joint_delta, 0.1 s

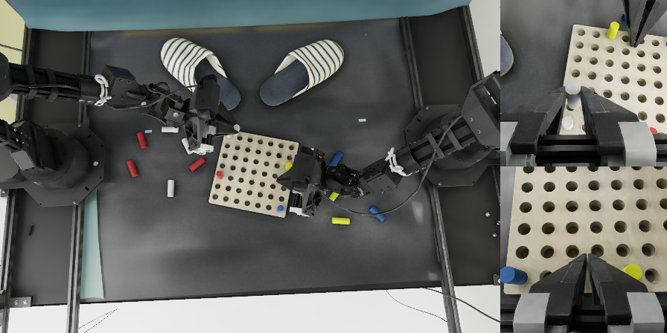R joints 23 15 45 67 -30 -37, -68 -56 29, 20 72 -67, 96 -27 0, 0. L joints 15 2 48 62 -21 -47, 47 50 98, -11 -78 -61, -99 12 3, 12. Camera -219 23 875, 22 -1 -98, -5 -100 0

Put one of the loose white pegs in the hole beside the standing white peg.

R505508498501498503500 L525536482486439496488
